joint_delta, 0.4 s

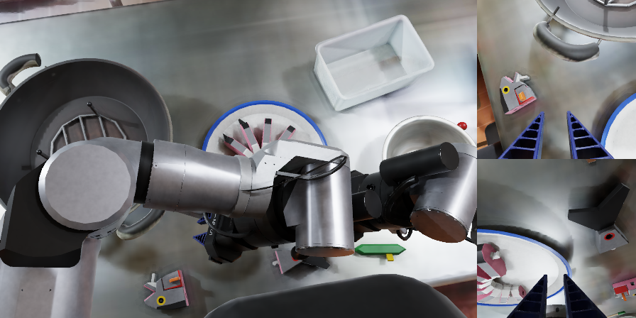R joints -9 -51 10 -135 -66 84 70, 264 -153 88, 11 38 -92, -91 41 6, 19. L joints -105 15 -88 -94 95 109 -79, 261 61 150, 11 62 -77, 91 -37 -17, 26. Camera 155 11 838, 30 -5 -95, -17 -99 0

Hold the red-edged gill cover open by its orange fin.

R460454517524402522290499 L524483401461561396226498
